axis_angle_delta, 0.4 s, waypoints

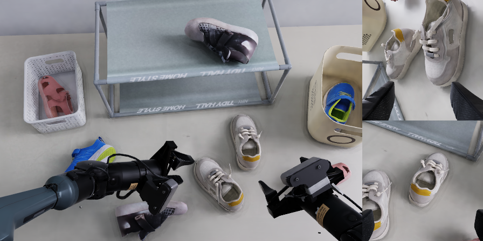R 200 -213 175, 68 29 -68, 46 -89 7, 100. L 226 8 121, 25 -77 -59, -52 40 -75, 60. Camera 9 8 855, 43 0 -90, 0 -100 0

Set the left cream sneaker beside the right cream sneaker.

right position: -1.1 6.1 -5.5; rotation: -0.39 0.85 0.35 26.2
left position: -4.5 5.4 1.5; rotation: 0.21 0.37 0.90 30.2; gripper: 6.0
